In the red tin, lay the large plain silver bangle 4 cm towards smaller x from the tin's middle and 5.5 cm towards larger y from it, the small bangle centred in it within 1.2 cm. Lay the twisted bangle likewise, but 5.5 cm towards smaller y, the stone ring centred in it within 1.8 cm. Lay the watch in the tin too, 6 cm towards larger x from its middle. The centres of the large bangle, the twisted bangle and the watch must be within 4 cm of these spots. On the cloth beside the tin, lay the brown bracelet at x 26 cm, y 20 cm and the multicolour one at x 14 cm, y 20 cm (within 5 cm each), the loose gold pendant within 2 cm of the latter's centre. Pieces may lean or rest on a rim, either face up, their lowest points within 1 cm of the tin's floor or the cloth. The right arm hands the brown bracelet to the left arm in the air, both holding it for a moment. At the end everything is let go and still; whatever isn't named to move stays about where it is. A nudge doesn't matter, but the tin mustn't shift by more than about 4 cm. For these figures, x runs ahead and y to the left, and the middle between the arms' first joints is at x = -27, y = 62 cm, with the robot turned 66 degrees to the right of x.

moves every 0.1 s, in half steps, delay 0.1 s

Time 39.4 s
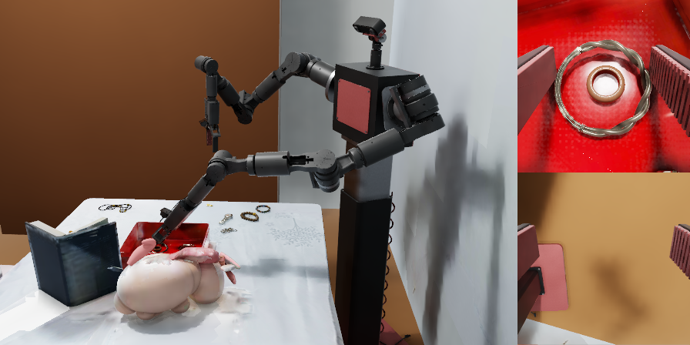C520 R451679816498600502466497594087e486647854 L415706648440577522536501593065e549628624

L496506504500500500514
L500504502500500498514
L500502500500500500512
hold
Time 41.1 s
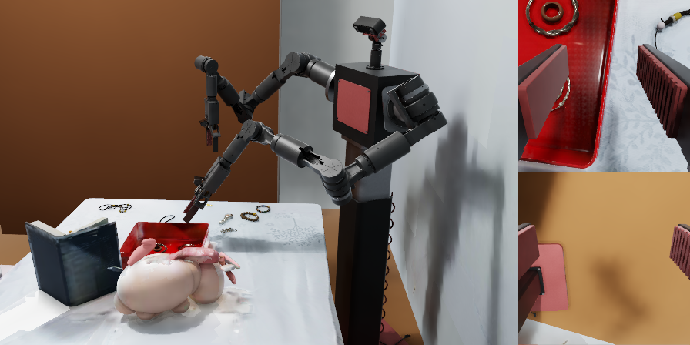C520 R451679816498600502466497594087e486647854 L442687667442581494487497599046e554634623

L576496613499450492505
L577498616501450492500
L581498618501452492500
L583498620501454492500
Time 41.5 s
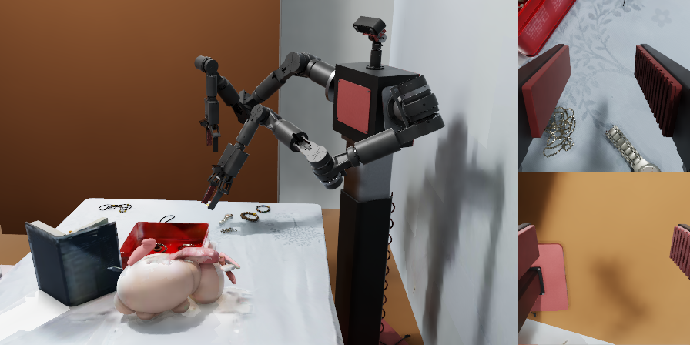C520 R451679816498600502466497594087e486647854 L458687689453584474448497585046e549631652

L580504614501460492500
L578510608499466492500e493398610
L552520570498478496500
L526524535498486500500e495430542
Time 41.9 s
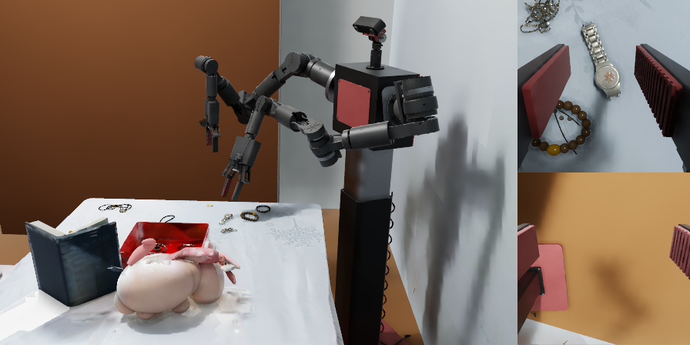C520 R451679816498600502466497594087e486647854 L474689711467587463426500567046e549619677

L509514511498494502500
hold
hold
hold
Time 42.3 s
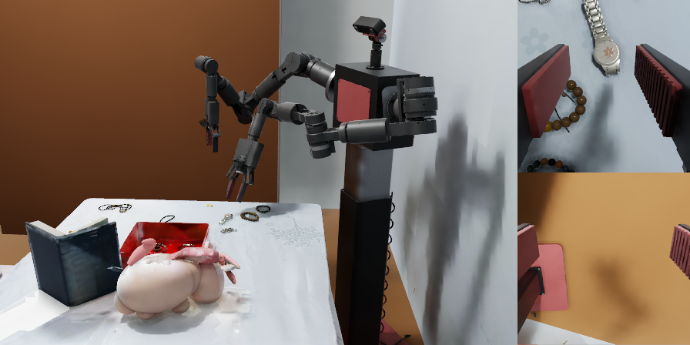C520 R451679816498600502466497594087e486647854 L477693714469587461423501563046e548612682

hold
L493520495500504500500
L483542488500506500500
L480554482500508500500
L480560480500510500500
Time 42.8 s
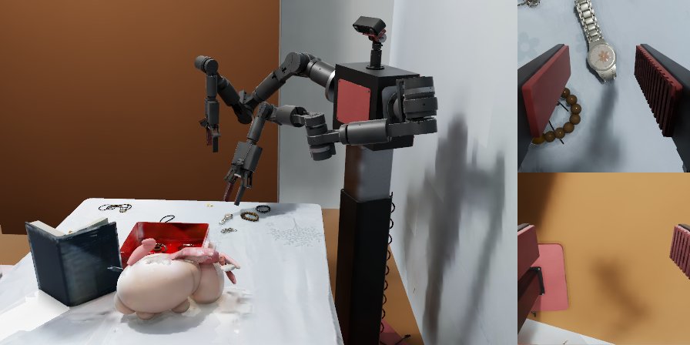C520 R451679816498600502466497594087e486647854 L475696713467586462424500565046e548614681

L484548482e496508483
L490534485e497498494
L491520487
L495514493
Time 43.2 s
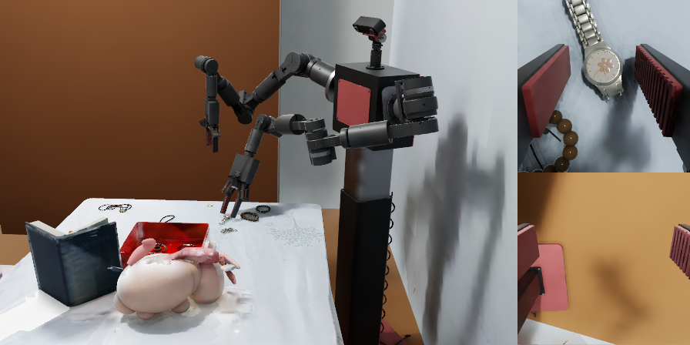C520 R451679816498600502466497594087e486647854 L472706710466587463427501569046e548617678

L498506498500500500482
L502500502500500500482
L502500502500500500478e494484499
L502500500500500500486e492482499
